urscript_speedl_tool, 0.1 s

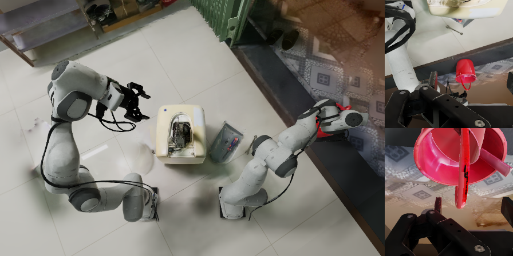R 947 1171 464, 49 79 37, -59 -1 81, 76. L -158 796 342, 61 79 1, -1 0 100, 87. Camera 1564, 2 95 31, 100 -3 0

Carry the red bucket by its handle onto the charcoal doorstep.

speedl(in_tool([0.042, -0.001, -0.086, 0.00, 0.00, 0.00]), a=5) # right
rq_move(1) # right
speedl(in_tool([0.000, 0.000, 0.000, 0.00, 0.00, 0.00]), a=5) # left
rq_move(1) # left
